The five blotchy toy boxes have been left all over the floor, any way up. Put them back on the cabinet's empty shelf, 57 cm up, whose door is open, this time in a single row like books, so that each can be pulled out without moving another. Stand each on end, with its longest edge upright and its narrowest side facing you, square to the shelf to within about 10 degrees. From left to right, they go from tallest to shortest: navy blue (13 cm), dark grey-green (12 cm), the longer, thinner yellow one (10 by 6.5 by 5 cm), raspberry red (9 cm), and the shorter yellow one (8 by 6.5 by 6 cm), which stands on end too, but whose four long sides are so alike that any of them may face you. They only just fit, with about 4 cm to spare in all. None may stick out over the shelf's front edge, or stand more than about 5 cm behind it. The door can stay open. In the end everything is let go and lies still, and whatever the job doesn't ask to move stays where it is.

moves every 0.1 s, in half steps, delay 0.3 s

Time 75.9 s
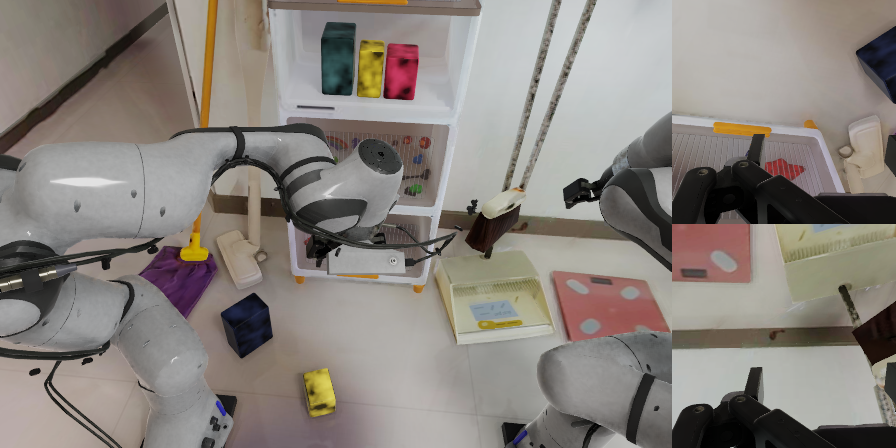C542 R633649430505587550400500508088e631613279 L502673407484595525402487487089e407585338

L471570444479490492500
L471572440477490490500
L468582433473490488500
L471566442479494490500
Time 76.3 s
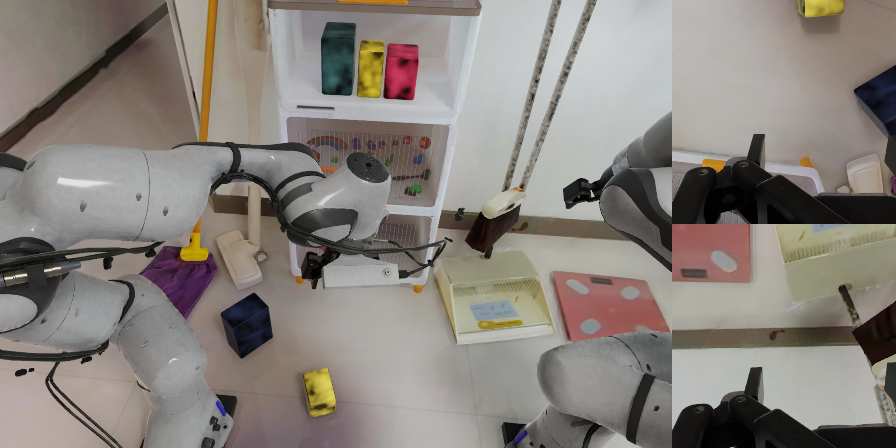C542 R633649430505587550400500508088e631613279 L500683401486598514402489484089e406585339

L471568442477494490500
L471572440475494488500
L468580434473494486500
L471566446479496490500
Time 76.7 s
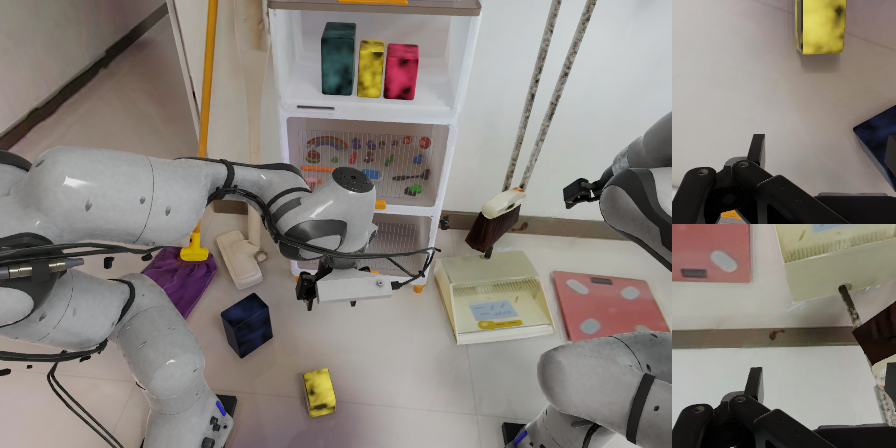C542 R633649430505587550400500508088e631613279 L497693395490599502402491480089e405585341

L473570444477498490500
L475574442475498486500
L477580438473496486500e502496520
L477570448477496490500e506496518
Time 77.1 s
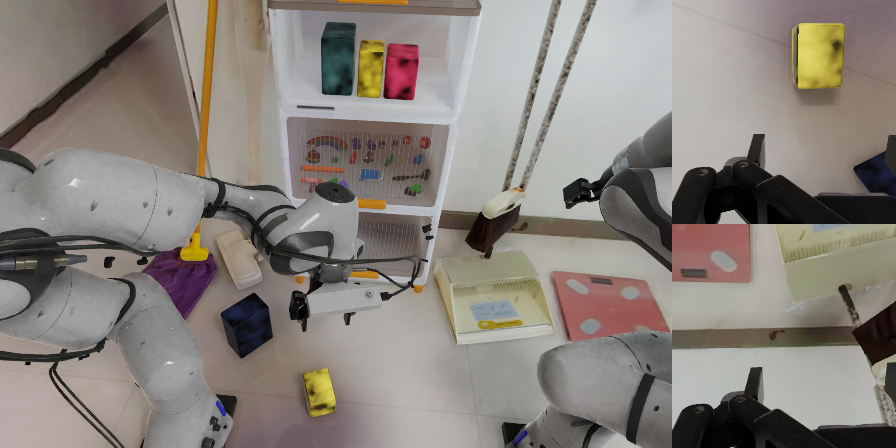C542 R633649430505587550400500508088e631613279 L495703389495600492403493478089e404584343

L480566456479498490500
L485558461481500490500
L487554463481500492500
L487548467483500493500
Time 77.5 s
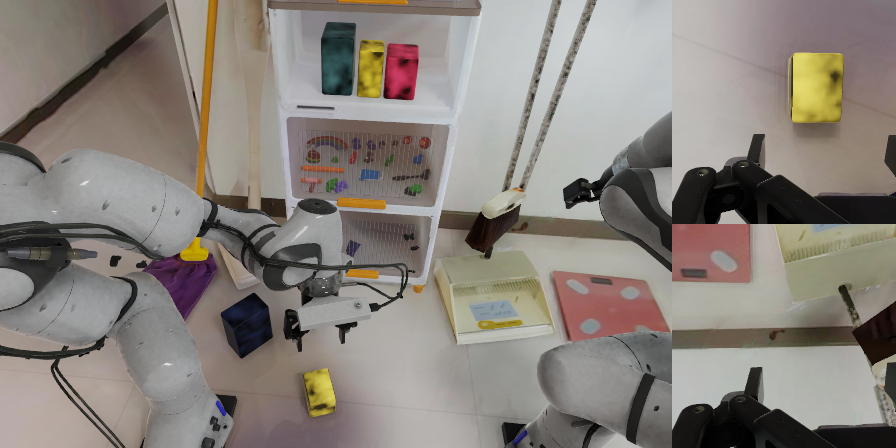C542 R633649430505587550400500508088e631613279 L493712383501598481403497476089e405583346

L489542469485500493500
L492536473488500495500
L490532473490500495500
L490530475490500497500
